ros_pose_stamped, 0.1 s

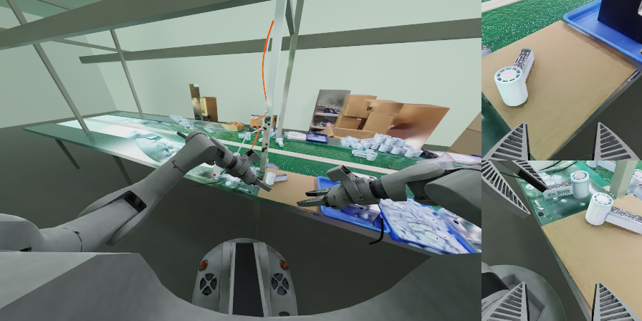R 190 -261 116, 52 48 -70, 67 -74 0, 74. L 289 -95 115, 30 -64 -70, -90 -43 0, 75. Base. Camera -238 24 557, 87 0 -50, 0 -100 1
right_pose: {position: {x: 0.1896, y: -0.2607, z: 0.1158}, orientation: {x: -0.860, y: -0.334, z: -0.358, w: 0.140}}
right_gripper: {position: 0.0742}
left_pose: {position: {x: 0.2888, y: -0.0951, z: 0.1151}, orientation: {x: 0.780, y: -0.494, z: 0.325, w: 0.206}}
left_gripper: {position: 0.0746}
base: {forward: 0.0000, left: 0.0000, turn_left: 0.000}

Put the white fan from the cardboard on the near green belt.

right_pose: {position: {x: 0.1895, y: -0.2606, z: 0.1157}, orientation: {x: -0.861, y: -0.334, z: -0.358, w: 0.140}}
right_gripper: {position: 0.0738}
left_pose: {position: {x: 0.2888, y: -0.0951, z: 0.1151}, orientation: {x: 0.780, y: -0.494, z: 0.324, w: 0.206}}
left_gripper: {position: 0.0744}
base: {forward: 0.0098, left: -0.0018, turn_left: 0.016}
